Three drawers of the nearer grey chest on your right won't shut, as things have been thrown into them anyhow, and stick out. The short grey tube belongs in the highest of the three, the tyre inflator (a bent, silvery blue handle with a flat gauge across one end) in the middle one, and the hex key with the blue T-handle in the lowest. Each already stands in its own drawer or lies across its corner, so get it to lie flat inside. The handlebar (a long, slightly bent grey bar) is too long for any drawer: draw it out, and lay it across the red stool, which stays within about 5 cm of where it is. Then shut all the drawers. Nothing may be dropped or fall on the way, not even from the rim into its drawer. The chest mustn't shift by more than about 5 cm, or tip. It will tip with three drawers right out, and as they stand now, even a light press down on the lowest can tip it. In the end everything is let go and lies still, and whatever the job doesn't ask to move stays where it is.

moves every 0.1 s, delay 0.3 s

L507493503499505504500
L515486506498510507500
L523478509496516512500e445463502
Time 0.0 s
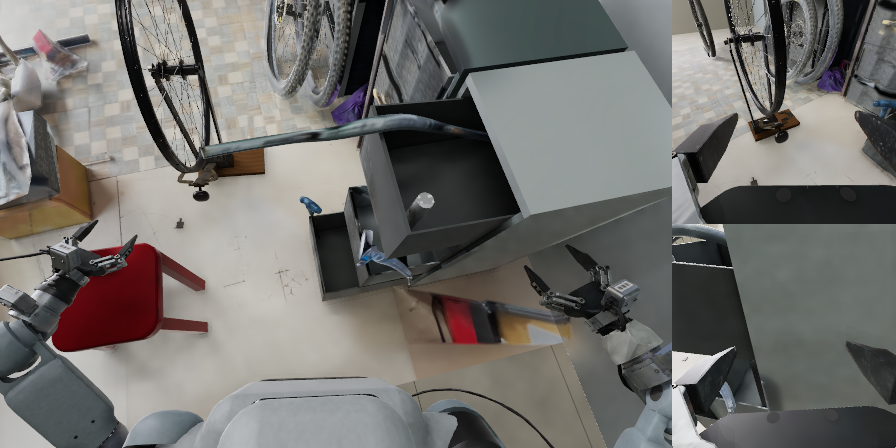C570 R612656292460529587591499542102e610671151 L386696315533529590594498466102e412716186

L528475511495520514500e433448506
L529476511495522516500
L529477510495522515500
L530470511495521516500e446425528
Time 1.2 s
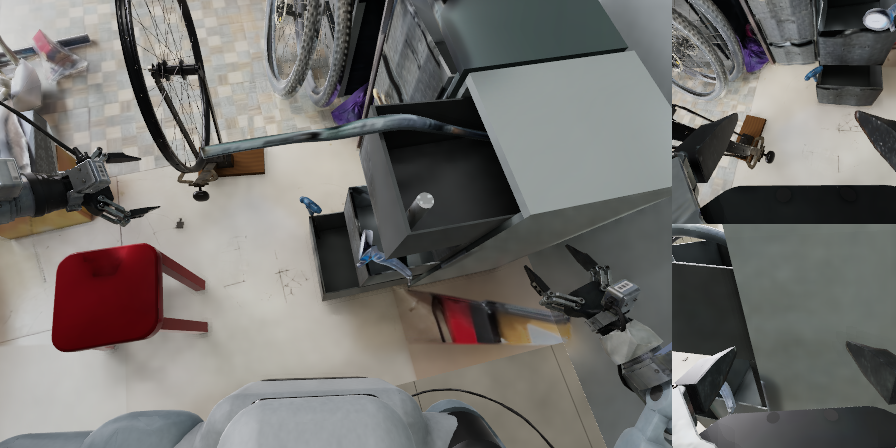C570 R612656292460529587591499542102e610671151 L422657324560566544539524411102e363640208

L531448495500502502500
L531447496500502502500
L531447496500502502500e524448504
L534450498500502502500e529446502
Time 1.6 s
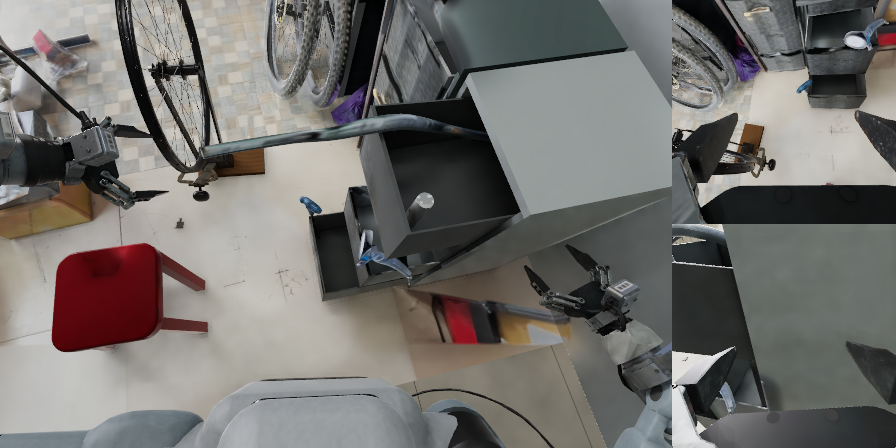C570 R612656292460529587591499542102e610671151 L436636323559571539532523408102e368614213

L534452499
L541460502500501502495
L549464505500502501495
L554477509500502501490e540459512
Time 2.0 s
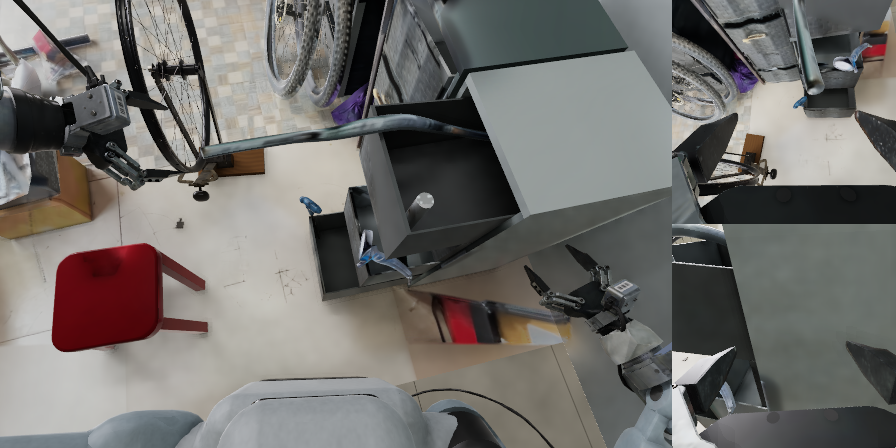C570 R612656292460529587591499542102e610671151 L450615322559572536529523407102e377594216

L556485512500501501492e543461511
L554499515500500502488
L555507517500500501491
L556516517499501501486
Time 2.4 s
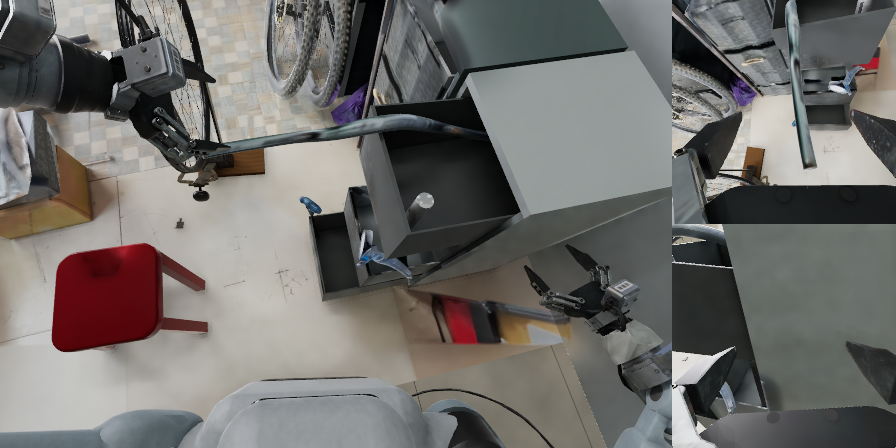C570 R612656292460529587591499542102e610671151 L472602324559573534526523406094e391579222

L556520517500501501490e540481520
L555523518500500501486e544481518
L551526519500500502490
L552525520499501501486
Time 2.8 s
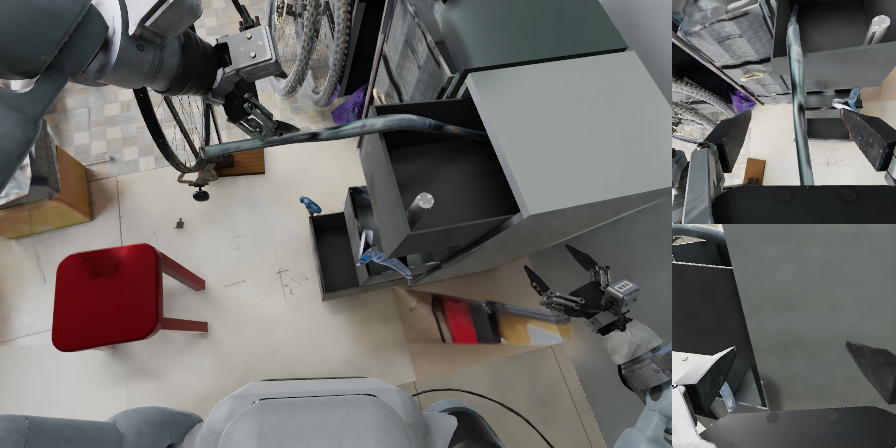C570 R612656292460529587591499542102e610671151 L492604331558574534525524406081e403571230

L554524519499501500490
L552521518500501500487e542497524
L549520516500501500491e542499522
L534514514500499501492
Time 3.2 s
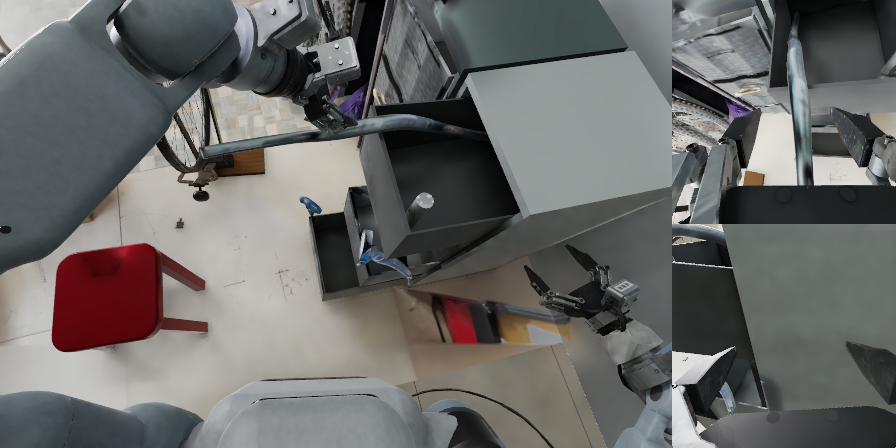C570 R612656292460529587591499542102e610671151 L517615340558574534524524406062e421566242

L523510510
L512503506
L504501502
hold
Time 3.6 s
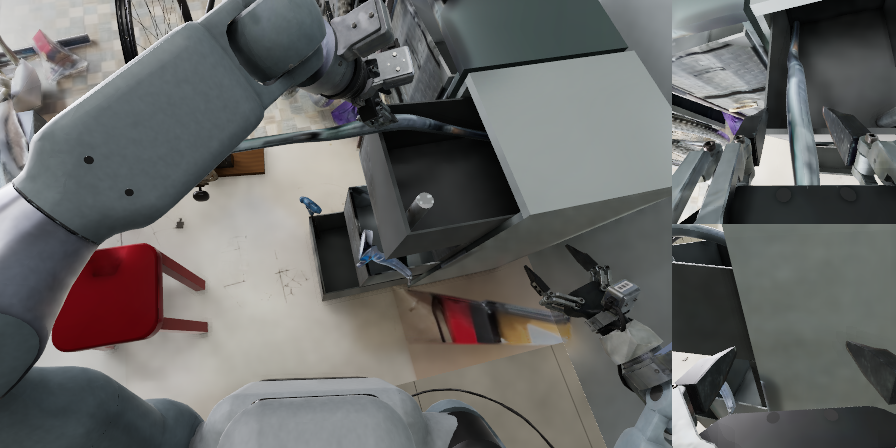C570 R612656292460529587591499542102e610671151 L533622346558575533524523406051e435565250

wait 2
L506508502
L511517504
L516529504
L518535504
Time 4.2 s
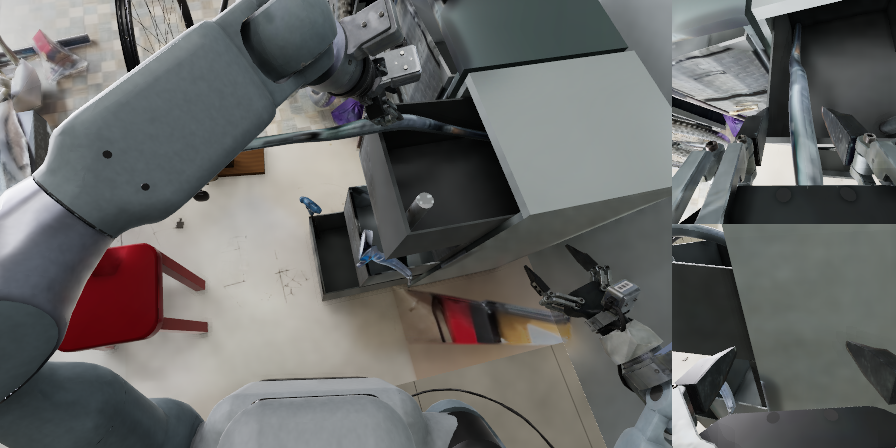C570 R612656292460529587591499542102e610671151 L537623348558575534524524406049e437566252

L517532503
L515526503499500499500e502512518
L511517503e499511515
L507514500
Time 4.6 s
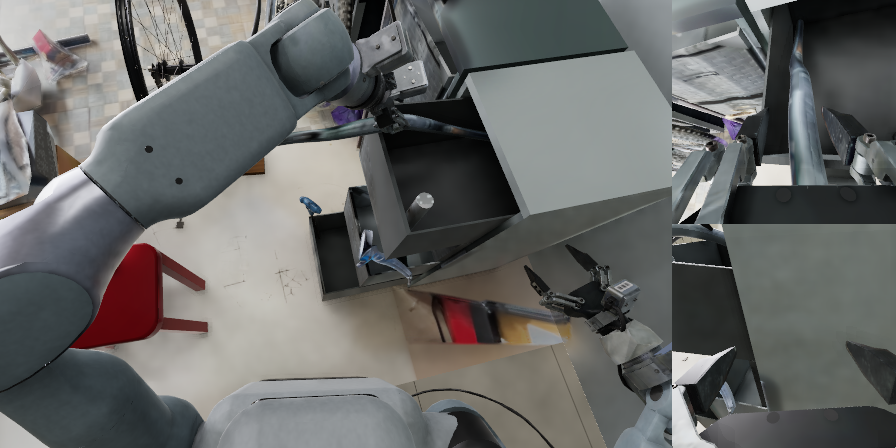C570 R612656292460529587591499542102e610671151 L542633351558574534525524406049e440569257

L503507500500501501460
L502504499500501501460
L502502500500500500463
L501501501500500500472
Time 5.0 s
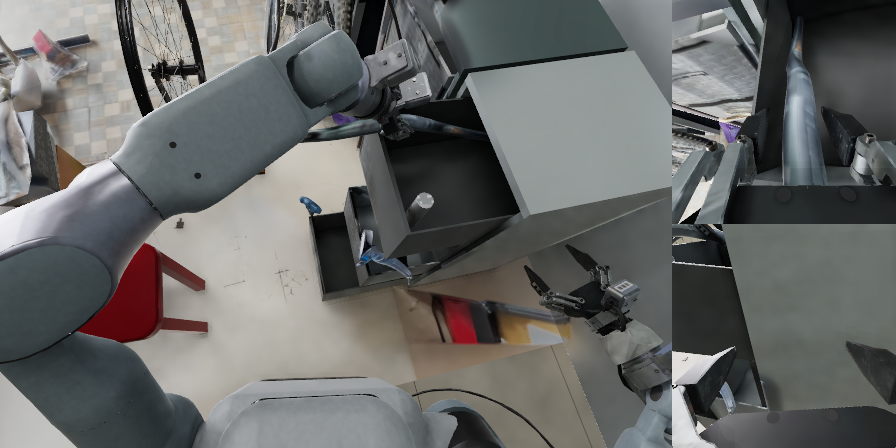C570 R612656292460529587591499542102e610671151 L546640352558574534525523406043e441572262

L501501500500500500472e496504505
L500500500500500500472e496504505
L496492498
L492483496
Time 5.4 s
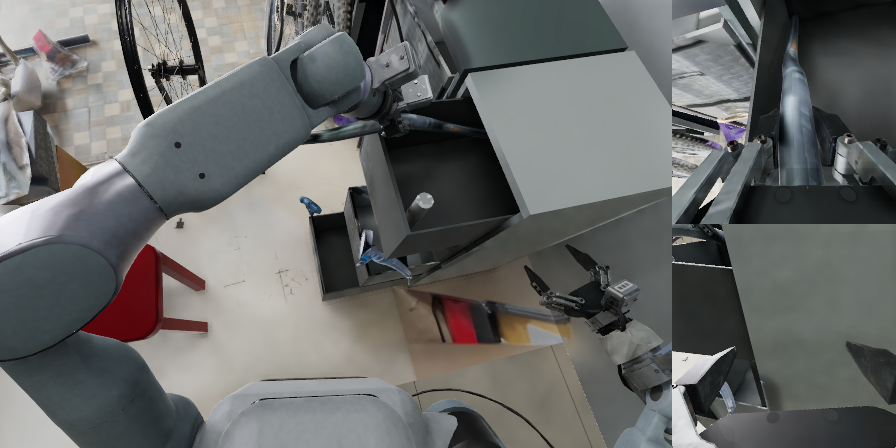C570 R612656292460529587591499542102e610671151 L547640352558574534525523406030e441572262

L491478498
L492478499
L495486501
L498492502
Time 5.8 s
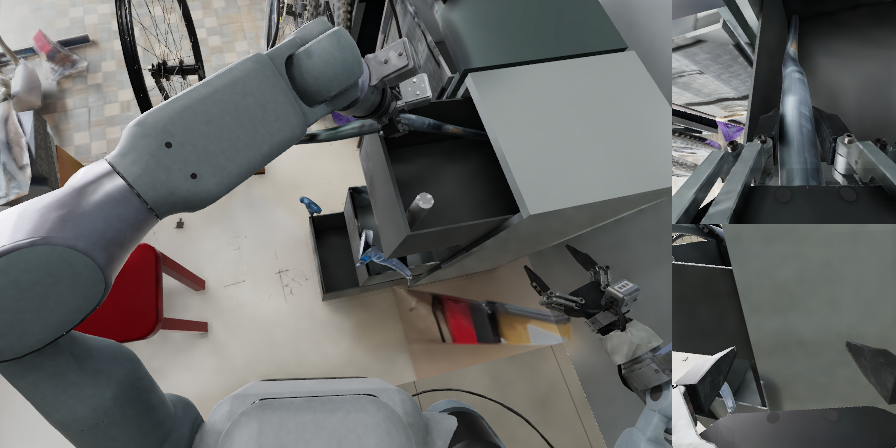C570 R612656292460529587591499542102e610671151 L545638350558575532524522406030e439572261

L499496502
L499496502
L499496502
L499496502
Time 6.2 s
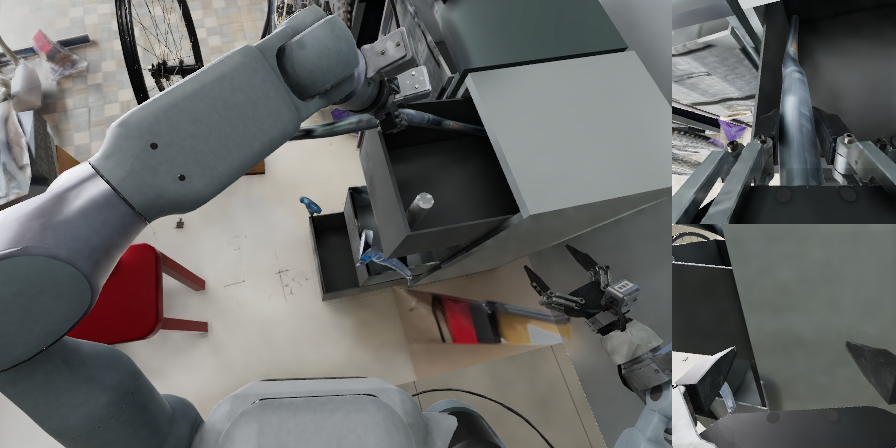C570 R612656292460529587591499542102e610671151 L544634350558575533524522406030e438571260

L500496501
L501497501
hold
hold
hold
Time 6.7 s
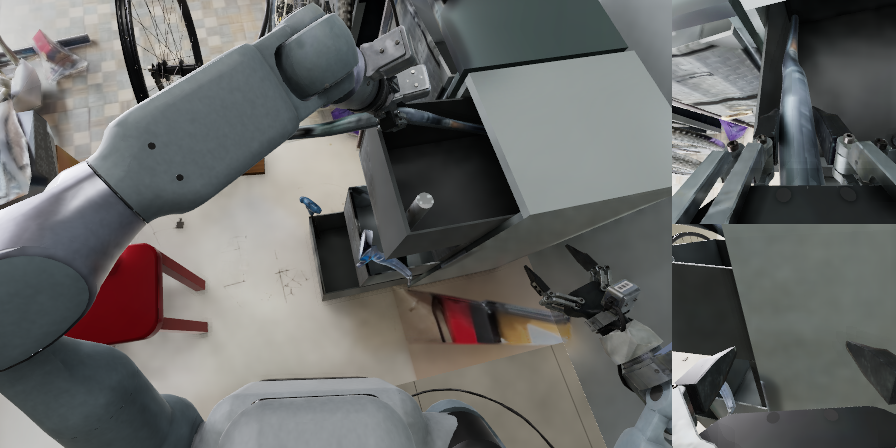C570 R612656292460529587591499542102e610671151 L543634350558575533525523406030e438571260

hold
L488494496
L475488493
L459479489500500499490
L450477486
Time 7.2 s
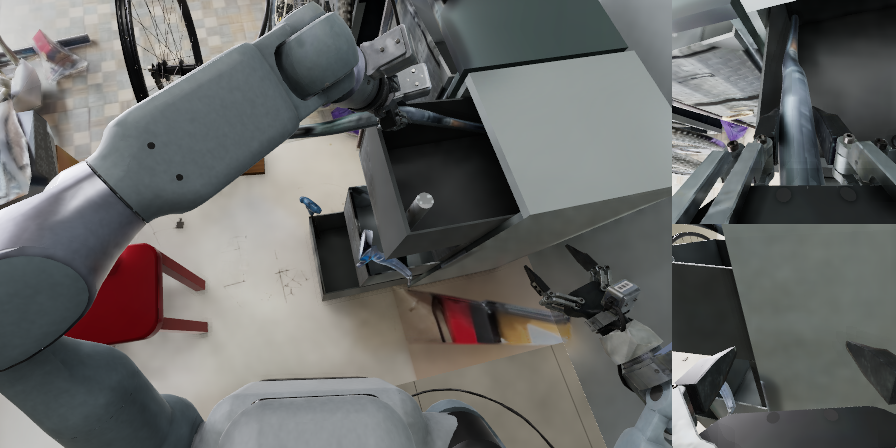C570 R612656292460529587591499542102e610671151 L543633350558574533525523406030e436570259

L446474485
L448475483500500499490
L447475483501500498490e471494462
L446476484e474495460
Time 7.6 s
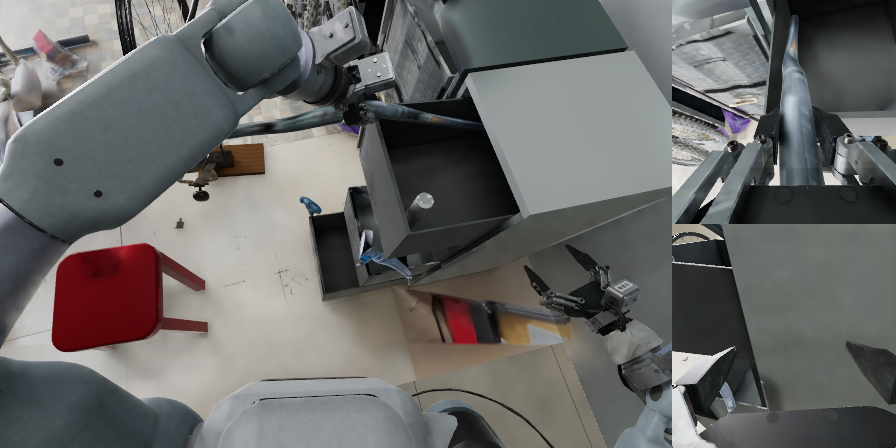C570 R612656292460529587591499542102e610671151 L526624345559574533525523406030e425568250

L445479483501498497490
L445482482501498495490
L444488479500498493490
L445490478501497492490e460519460
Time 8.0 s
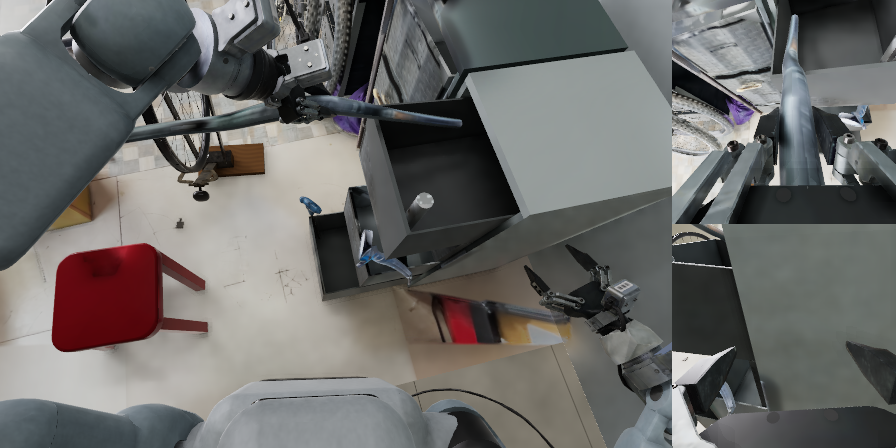C570 R612656292460529587591499542102e610671151 L507614339560572534525523406030e414567237

L445494476501496490490e459526457
L446497475502496489490
L445504475501496489490
L447508475501496490490
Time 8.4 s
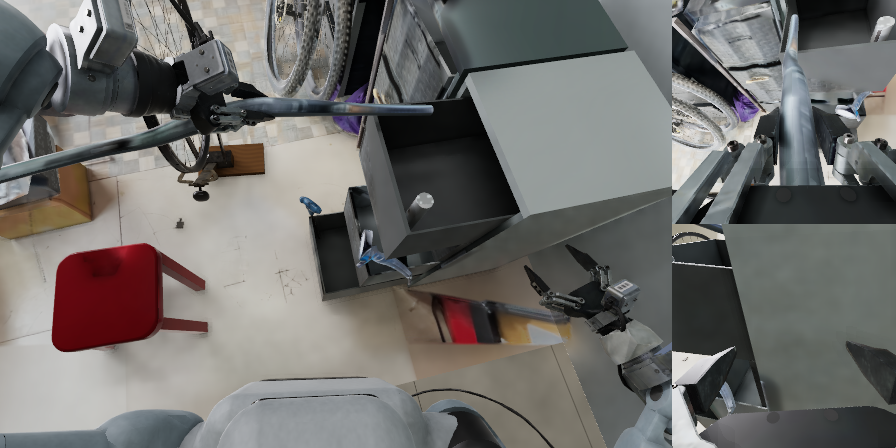C570 R612656292460529587591499542102e610671151 L480607330566564539532522408030e394576220

L449517476500495491490
L450523477499495491490
L455532479498495492490e477561469
L460536482498494494490e487552467
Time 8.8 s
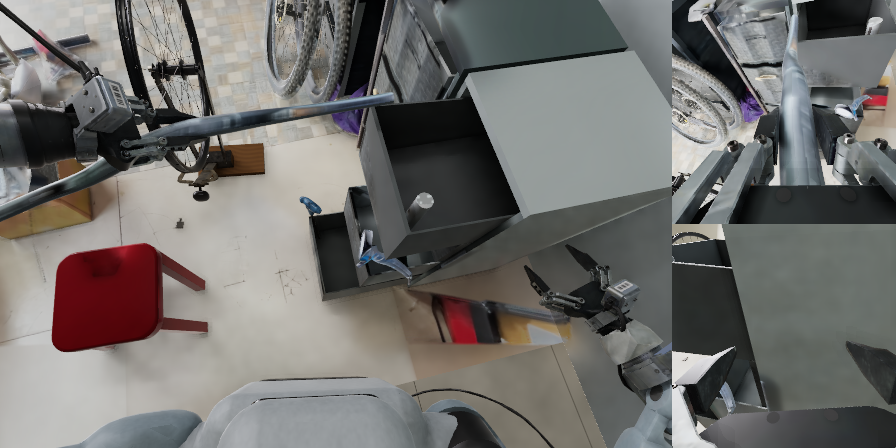C570 R612656292460529587591499542102e610671151 L457608320572552546542519412030e377596204

L463543483497494496490
L466546485497494496490
L465549485496493497490e517487453
L463552486495493497490e519482459
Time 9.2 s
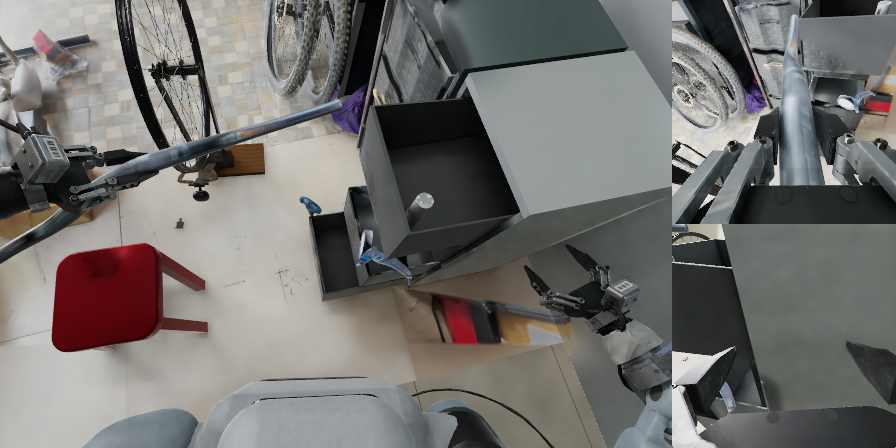C570 R612656292460529587591499542102e610671151 L437622313572547552552513416030e368618191

L463554487495493497490
L464553486495493497490
L464551486496492497490
L464551487496492496490
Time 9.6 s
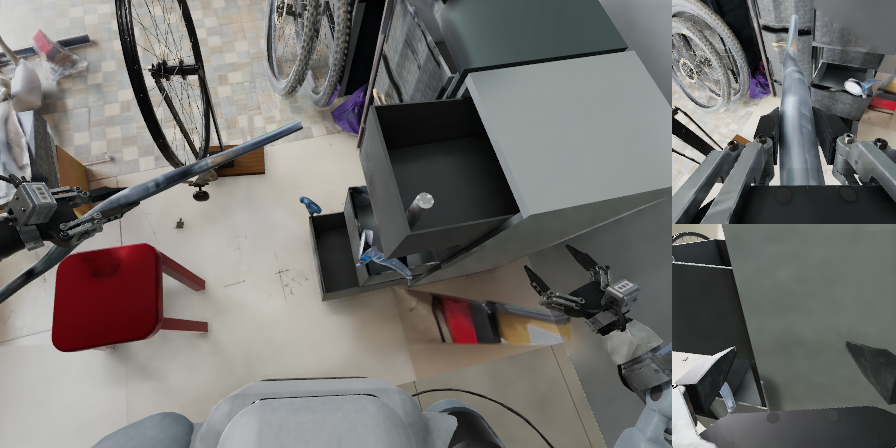C570 R612656292460529587591499542102e610671151 L421642307568546557561508421030e374617175

L464552486495493496490
L461551487495492497490
L460551488496492497490
L461552487496492497490
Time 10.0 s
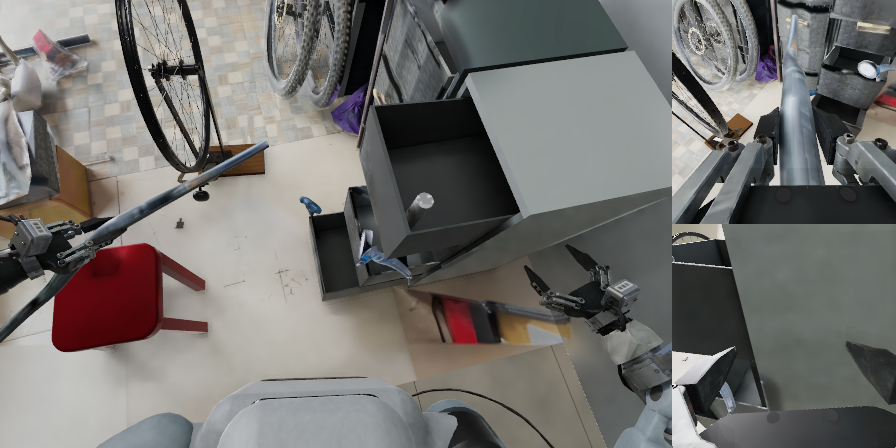C570 R612656292460529587591499542102e610671151 L406663302564546562569501428030e378614169

L461552487495492497490
L461551487495493497490
L462552487496493497490
L462553487496493497490
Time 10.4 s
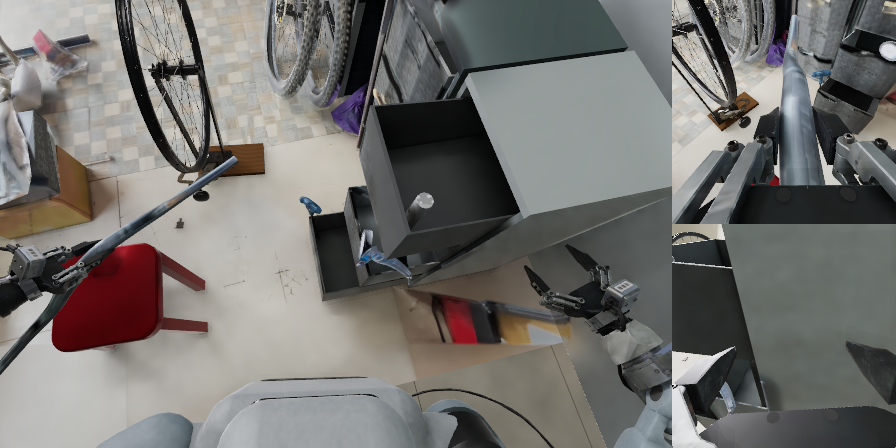C570 R612656292460529587591499542102e610671151 L390683297559547566577495436030e377614170

L464554487497494497490
L466554488497496498490
L470556488497498499490e486516531
L471555489e486519535
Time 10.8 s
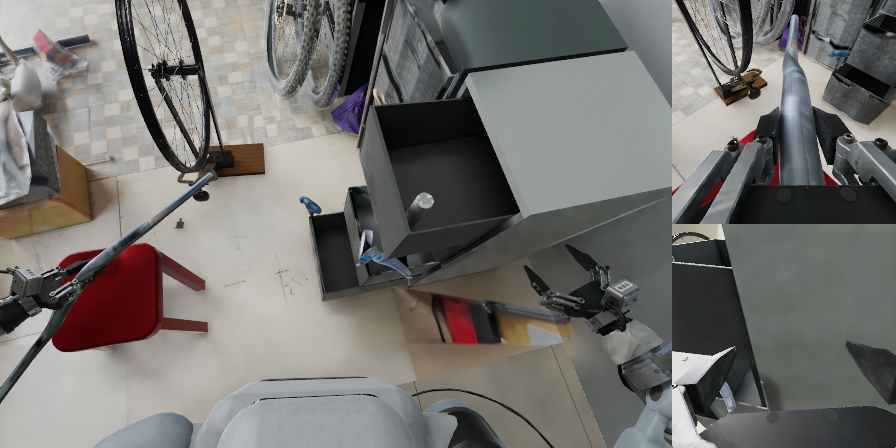C570 R612656292460529587591499542102e610671151 L375704292554548569582489444030e373618176

L477549488
L481540490
L489527495
L496519496
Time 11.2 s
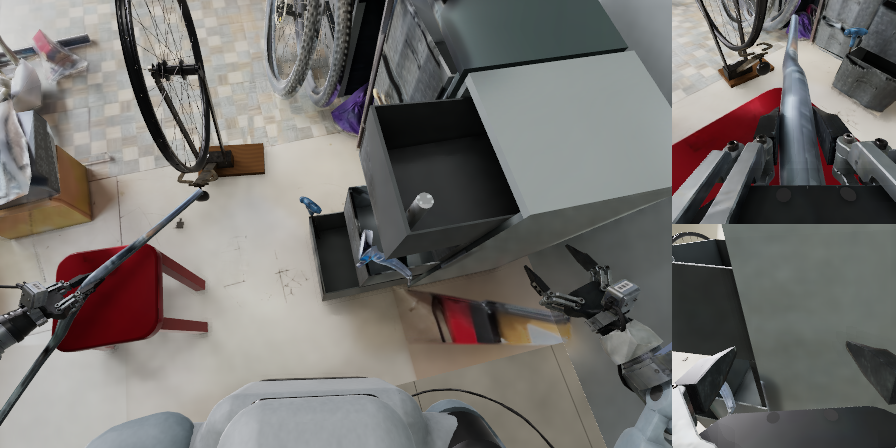C570 R612656292460529587591499542102e610671151 L365723289554547570583487445030e367625187

L500509497500499500522
L500508495499499500522
L502506494498500500518
L503502497499501499506
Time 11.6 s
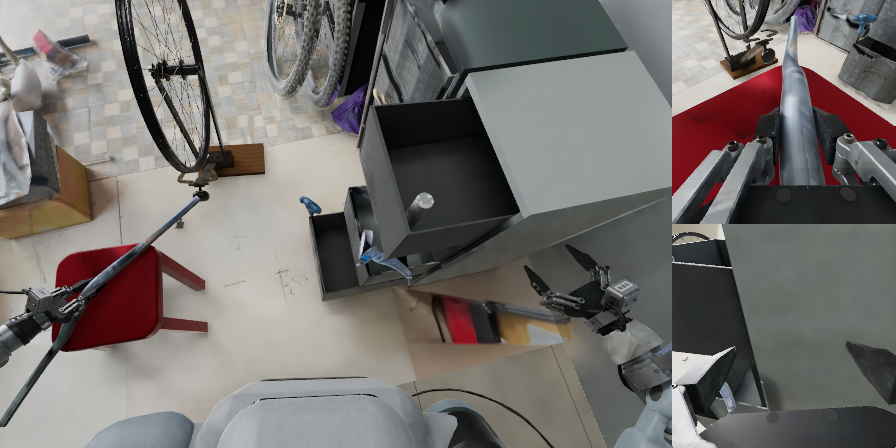C570 R612656292460529587591499542102e610671151 L360734288553547571583488446030e365631194

L503501497
L502501498
L502502498
L502501498
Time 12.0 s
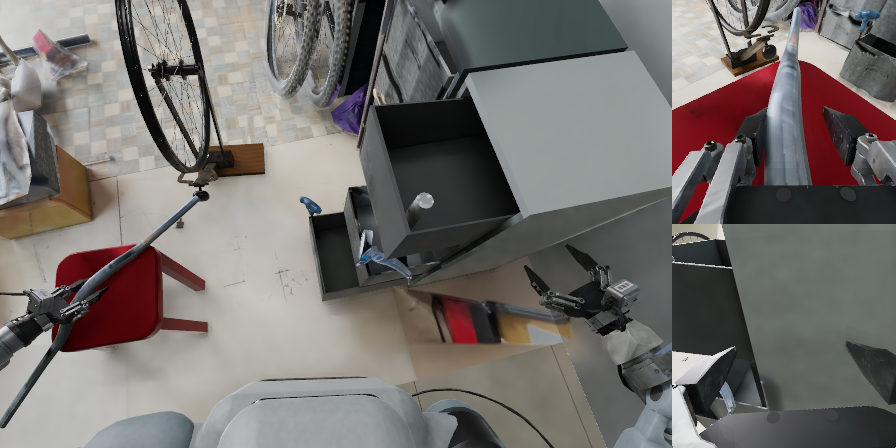C570 R612656292460529587591499542102e610671151 L360736287553548570583487446050e365631195

L502501498
hold
hold
hold
hold
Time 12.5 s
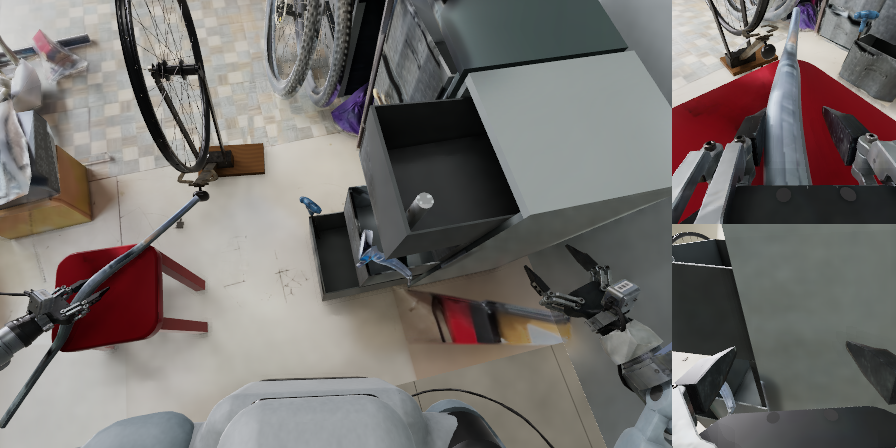C570 R612656292460529587591499542102e610671151 L360736287553548570583487446050e365631195

L497491496500500500513
L493483492500500500513
L488473490501499501524
L488469491501499501518
L487461489501500501523
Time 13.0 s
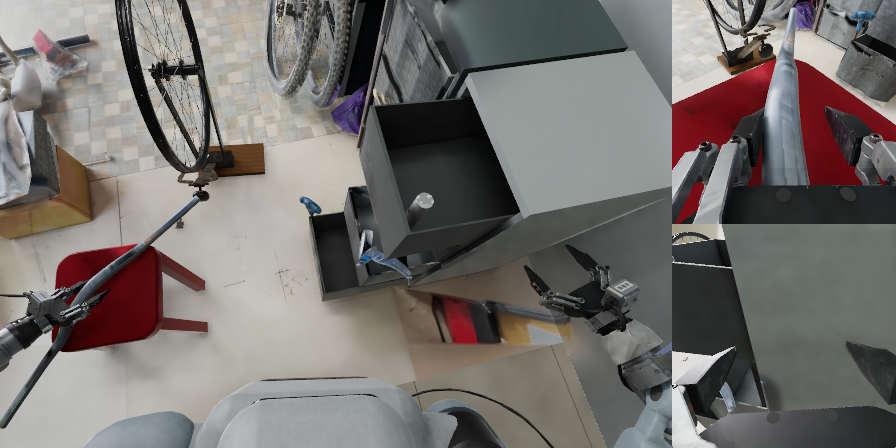C570 R612656292460529587591499542102e610671151 L361735286554548569583485446054e365631194

L487455489501500500515
L486455489502500500516
L488458491502500501510
L490469494501499501509
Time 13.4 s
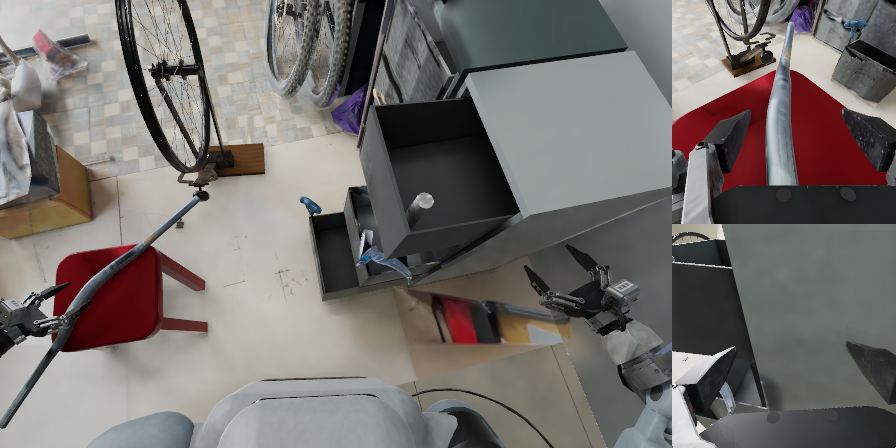C570 R612656292460529587591499542102e610671151 L357724280553549569583485446082e368624187

L493477496501500501505
L498489499
L498495502
L498499501
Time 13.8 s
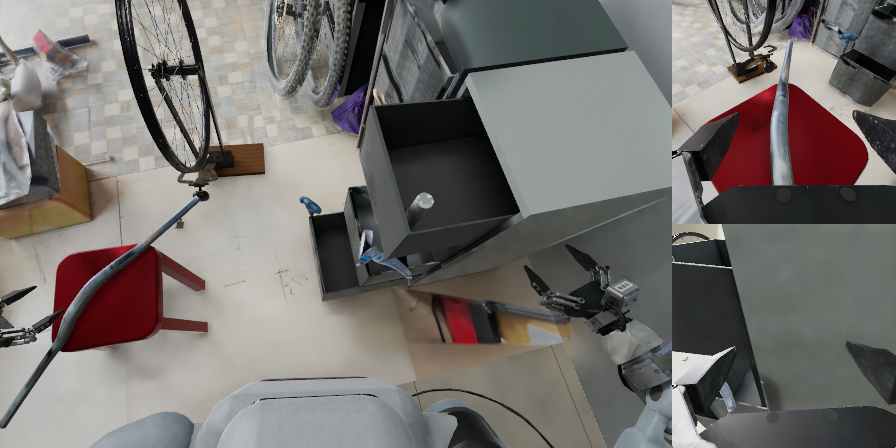C570 R612656292460529587591499542102e610671151 L352708275553549570583486447099e372618179

L498499501
L498499501
L498499501
L498499501
L499499501
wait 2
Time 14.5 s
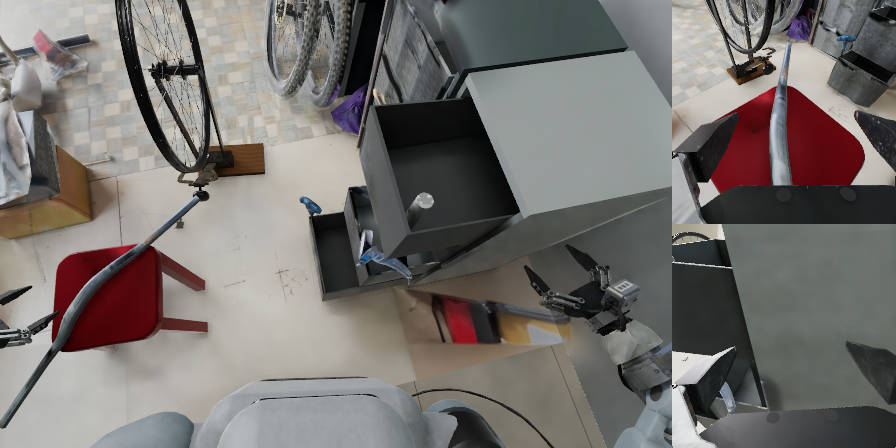C570 R612656292460529587591499542102e610671151 L352705274553549569583486446101e372618179

hold
R494489500505498503500
R488478499510497506500
R482467498517496510500e489507494
R478459499521494512500e488509495
R478462499520494513500
R477459498521494513500
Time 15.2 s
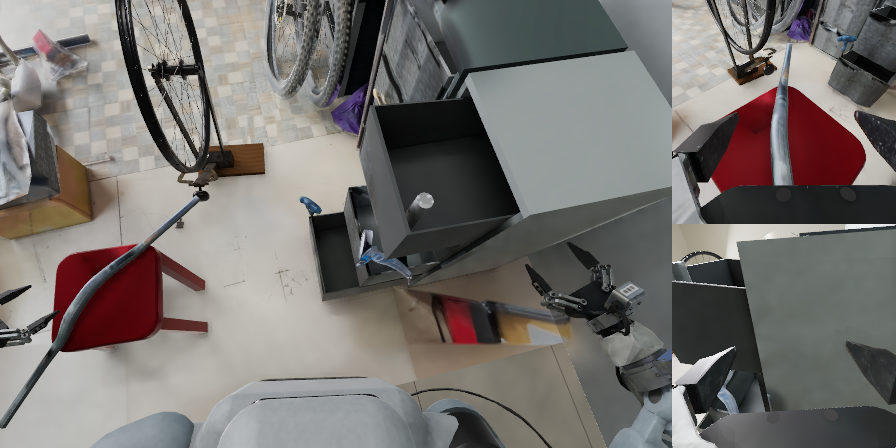C570 R608649292456517588589500545102e608675152 L351705274553549570583487446101e372618179

R473456500522493513500
R470454502522491512500
R465455510517489508500e521514531
R461457519512488503500
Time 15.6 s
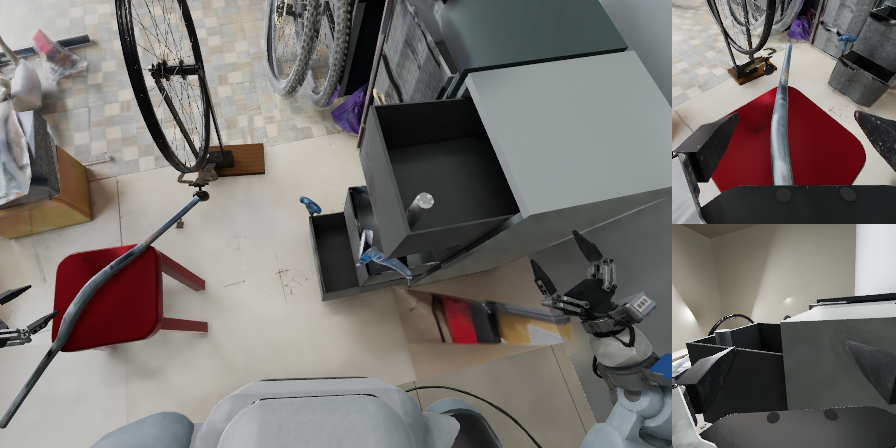C570 R599631292448480583585502553102e605683154 L351705274553549570583487446101e372618179

R458467529503486495500
R459475536496486489500
R466484539490488485500
R471491540487489482500
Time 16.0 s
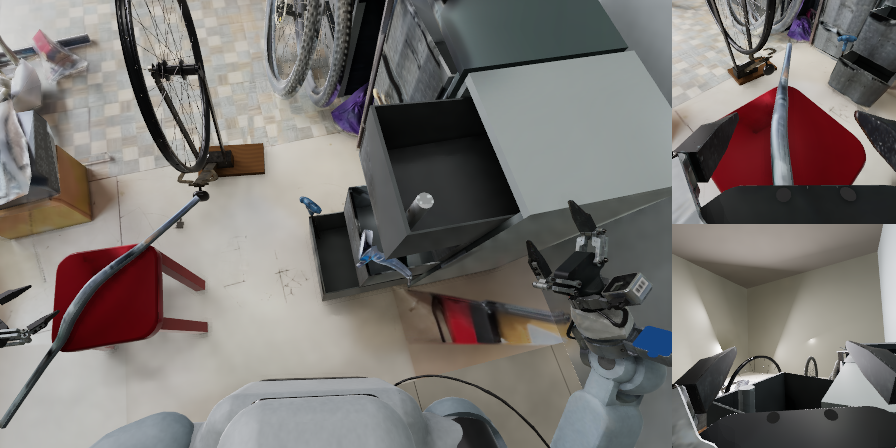C570 R586615296442459570577499564102e611688165 L351705274553549570583487446101e372618179

R476493539486490481500
R477495539486490481500
R478495539486491481500
R478495540486491481500
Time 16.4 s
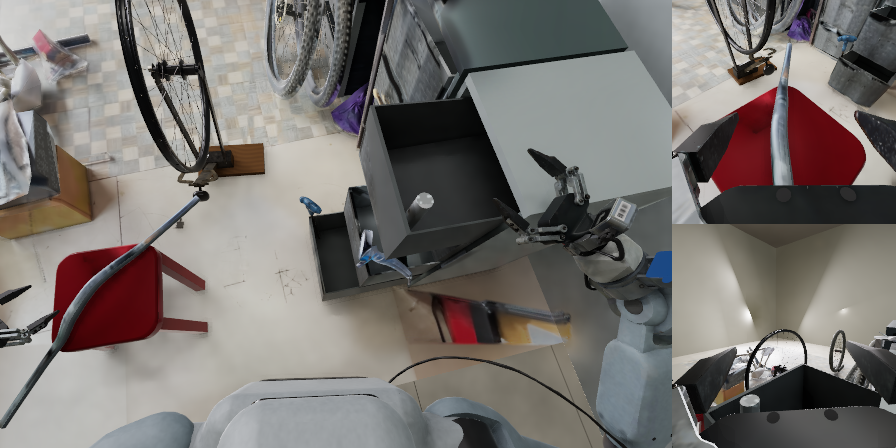C570 R568608312420486559560493580102e635665191 L351705274553549570583487446101e372618179

R482496532487494484500
R486498526488497487500
R490500515491500490494
R492503508493502492494
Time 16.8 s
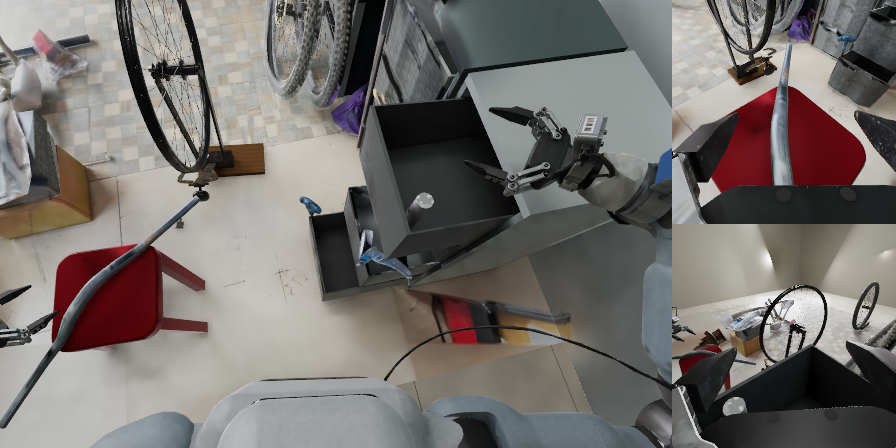C570 R557608326414521546546495589102e642638216 L351705274553549570583487446101e372618179

R496507501494504492491
R496510497494505492494
R496513492494507493490
R497514488494509494492
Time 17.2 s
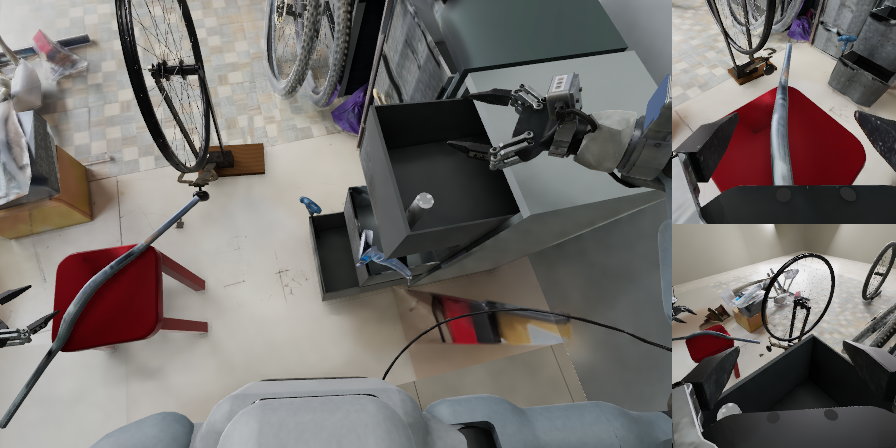C570 R552608331417537541544499590097e640621224 L351705274553549570583487446101e372618179

R499518479494512494486e478459451
R500522473495514493490e473461443
R502528464495517493481
R503533458494520493485
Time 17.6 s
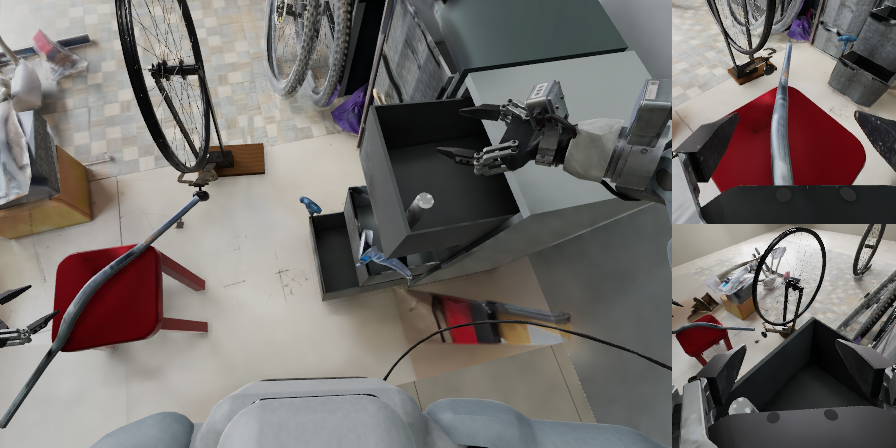C570 R550613328427549547555503583084e633603210 L351705274553549570583487446101e372618179

R502535455494520493478e442471424
R502534455494520493485e432474428
R503527466495516494485
R502520476496511496492
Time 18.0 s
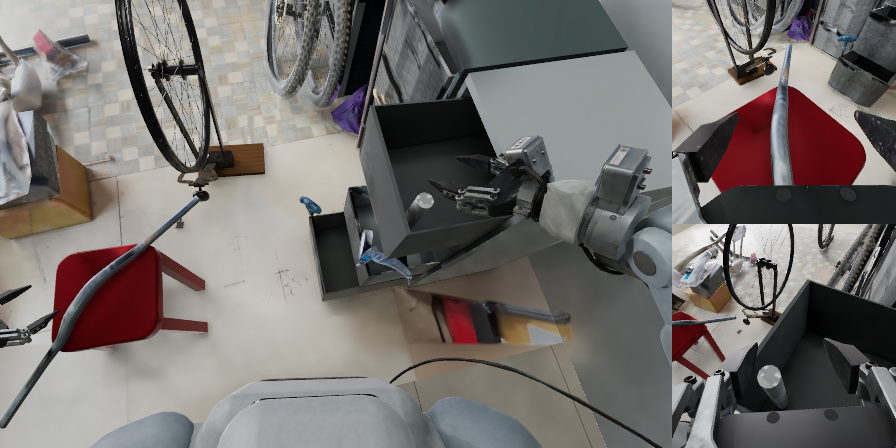C570 R551623314446559560575503566063e620591184 L351705274553549570583487446101e372618179

R501511488498505498500e470492482
R500504496e482493492
R501502500
hold
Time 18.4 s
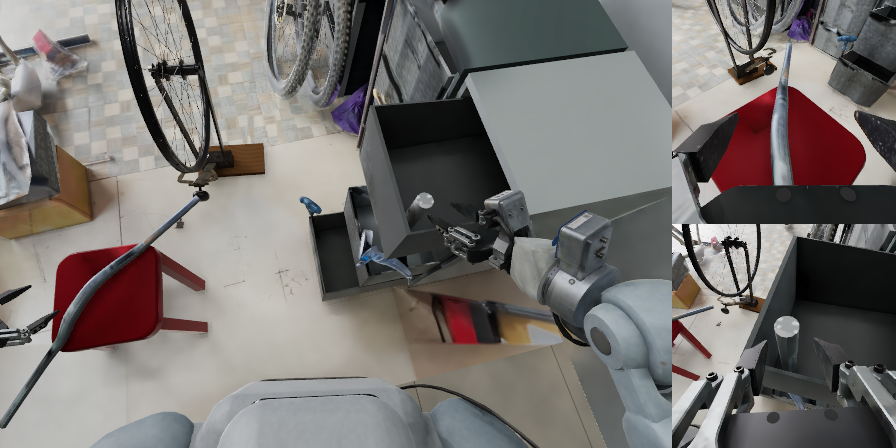C570 R553631302462565565587501549046e602584165 L351705274553549570583487446101e372618179

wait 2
R497507507
R493514513
R489520516e479473519
R487522518e475469523
